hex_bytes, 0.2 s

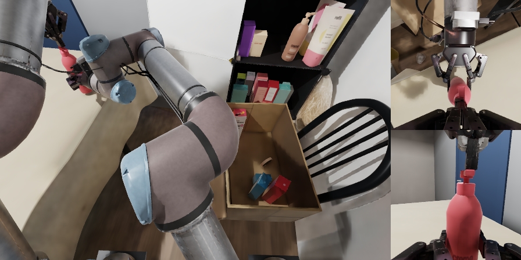R -472 450 593, -80 18 57, 58 0 81, 49. L -470 335 600, -5 100 -3, -59 -5 -81, 1. Camera 559, -2 82 57, 100 2 0

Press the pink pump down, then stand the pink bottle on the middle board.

800800800800800800E138027FF81C800800800FF2
